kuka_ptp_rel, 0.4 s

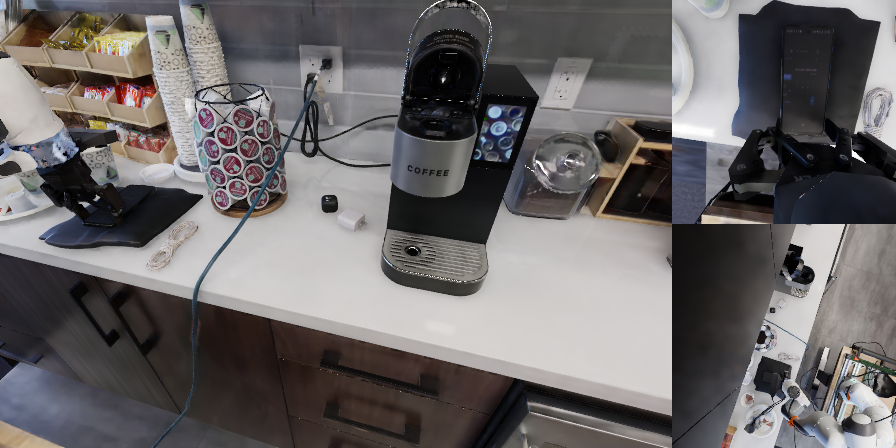R joints 64 20 -44 -146 54 166 141, 461 93 44, 17 3 -98, 17 -99 0, 77. Camera 64 -572 472, 76 24 -60, 31 -95 0

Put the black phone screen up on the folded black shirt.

PTP_REL {A1 -0.27, A2 -0.05, A3 0.19, A4 0.03, A5 0.21, A6 -0.17, A7 -0.14}
GRIP(43.0)
